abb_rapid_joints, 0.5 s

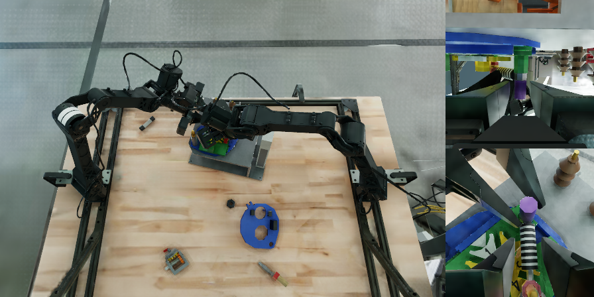R joints -13 125 108 -44 25 36, 196 41 142, 52 34 -79, 55 -83 0, 23. L joints 49 109 59 11 61 32, 224 65 149, -29 -92 -27, 96 -29 -2, 22. Camera -310 19 1023, 43 1 -90, 0 -100 -1
T_ROB_R: MoveAbsJ [-13.1,125.2,108.0,-43.6,25.0,36.0], vmax, fine, tool0;
T_ROB_R: g_MoveTo 22.9;
T_ROB_L: MoveAbsJ [49.2,108.6,59.4,11.3,61.2,32.4], vmax, fine, tool0;
T_ROB_L: g_MoveTo 22.4;

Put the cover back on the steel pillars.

T_ROB_R: MoveAbsJ [-13.1,125.2,108.1,-43.7,25.0,36.0], vmax, fine, tool0;
T_ROB_R: g_MoveTo 22.6;
T_ROB_L: MoveAbsJ [52.4,105.9,58.2,8.0,63.5,35.3], vmax, fine, tool0;
